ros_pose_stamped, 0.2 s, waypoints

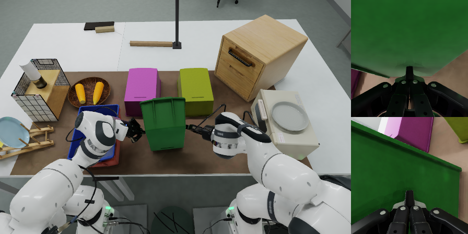R 360 -91 171, 52 74 -43, 18 -58 -79, 1. L 338 133 162, 26 -61 -75, -96 -19 -18, 0. Camera -192 -17 1078, 56 -1 -83, -2 -100 0
right_pose: {position: {x: 0.3600, y: -0.0909, z: 0.1712}, orientation: {x: -0.844, y: 0.046, z: -0.283, w: 0.454}}
right_gripper: {position: 0.0007}
left_pose: {position: {x: 0.3376, y: 0.1328, z: 0.1618}, orientation: {x: 0.702, y: -0.616, z: 0.321, w: 0.154}}
left_gripper: {position: 0.0000}

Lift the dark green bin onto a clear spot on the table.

right_pose: {position: {x: 0.3497, y: -0.0966, z: 0.1687}, orientation: {x: -0.847, y: 0.026, z: -0.288, w: 0.445}}
right_gripper: {position: 0.0004}
left_pose: {position: {x: 0.3343, y: 0.1355, z: 0.1683}, orientation: {x: 0.692, y: -0.623, z: 0.336, w: 0.143}}
left_gripper: {position: 0.0002}
